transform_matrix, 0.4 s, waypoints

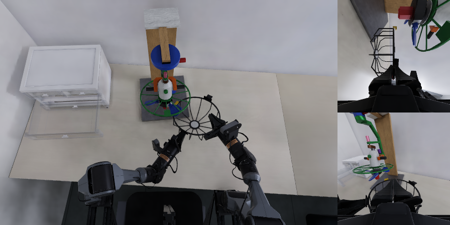R 320 -183 258, 83 52 -17, 51 -85 -15, 0. L 257 -66 168, 84 -51 -21, 26 3 97, 5. Camera -6 -3 1088, 37 0 -93, 6 -100 2
right matrix: 0.218 0.505 0.835 0.320 -0.037 -0.851 0.525 -0.183 0.975 -0.146 -0.167 0.258; gripper: 0.000
left matrix: 0.485 0.259 0.835 0.257 0.860 0.031 -0.509 -0.066 -0.158 0.965 -0.208 0.168; gripper: 0.005

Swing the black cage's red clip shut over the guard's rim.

right matrix: 0.248 0.583 0.773 0.303 0.003 -0.799 0.601 -0.166 0.969 -0.147 -0.200 0.238
left gripper: 0.000
